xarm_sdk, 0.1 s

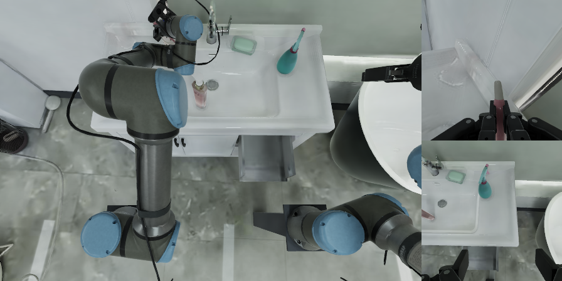R 369 -385 409, 47 1 -88, 2 -100 1, 88. L 818 252 97, 61 55 -57, 78 -56 29, 11. Camera 62 37 884, 29 -1 -96, 0 -100 1
right.set_servo_cartesian([368.8, -384.9, 409.4, 179.6, -28.1, 1.6])
right.set_gripper_position(850)
left.set_servo_cartesian([818.3, 252.4, 96.9, 153.5, -50.1, 75.0])
left.set_gripper_position(104)

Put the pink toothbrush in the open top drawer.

left.set_servo_cartesian([818.0, 252.3, 130.0, 153.7, -50.0, 74.7])
left.set_gripper_position(1)
